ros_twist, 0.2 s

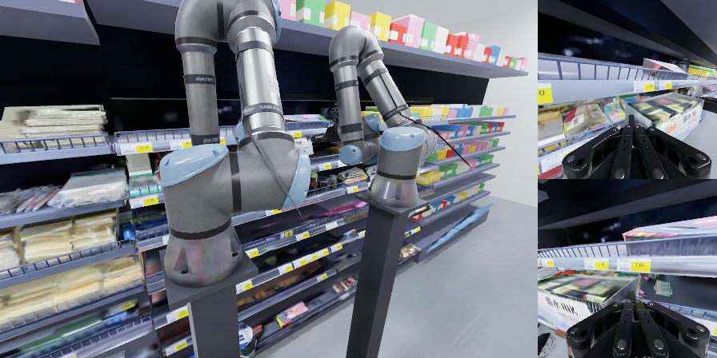R 444 -310 564, 87 35 -34, 33 -94 -12, 0. L 435 -43 566, 78 -54 -30, -51 -84 20, 0. Camera -396 392 732, 82 -47 -31, -50 -87 0

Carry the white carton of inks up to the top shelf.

right_twist: {linear: {x: -0.001, y: 0.158, z: 0.135}, angular: {x: 0.00, y: 0.00, z: 0.00}}
right_gripper: {position: 0.000}
left_twist: {linear: {x: 0.000, y: 0.158, z: 0.138}, angular: {x: 0.00, y: 0.00, z: 0.00}}
left_gripper: {position: 0.000}
